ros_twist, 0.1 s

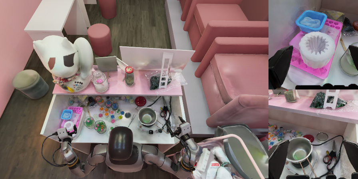R 166 -275 331, 88 38 -27, 40 -92 -1, 82. L 157 397 164, 86 30 -42, 34 -94 3, 82. Camera -102 -50 1135, 51 1 -86, 2 -100 1

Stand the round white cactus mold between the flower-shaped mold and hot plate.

right_twist: {linear: {x: 0.000, y: 0.000, z: 0.000}, angular: {x: 0.00, y: 0.00, z: 0.00}}
right_gripper: {position: 0.082}
left_twist: {linear: {x: 0.049, y: 0.011, z: -0.055}, angular: {x: 0.07, y: 0.00, z: -0.06}}
left_gripper: {position: 0.082}
